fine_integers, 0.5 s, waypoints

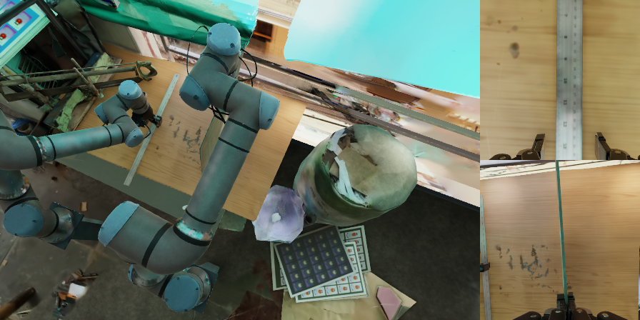R 619 -223 460, 1 10 -99, -2 -99 -10, 4. L 595 166 25, 0 0 -100, -7 100 0, 54. Camera 212 -455 1273, 28 11 -95, 38 -93 0
61871,-22313,45989,-30374,335,-143,375,59499,16595,2544,1168,-31385,-37,5425

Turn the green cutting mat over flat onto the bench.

61676,-24902,40872,-23810,1314,-553,49,59492,16599,2539,1163,-31385,-38,5410
